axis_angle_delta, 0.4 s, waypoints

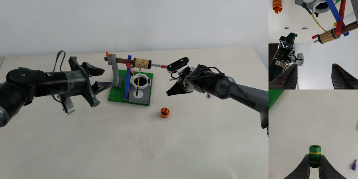R 412 -194 119, 50 -7 -86, 31 -92 26, 14. L 338 103 280, 46 -71 -53, 88 45 16, 48. Camera -2 27 714, 56 -3 -83, -5 -100 0

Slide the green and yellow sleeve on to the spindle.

right position: 0.9 1.8 4.1; rotation: -0.41 -0.27 0.87 28.9; gripper: 0.0
left position: 0.0 0.0 0.0; rotation: 0.62 0.69 0.38 0.1; gripper: 4.8
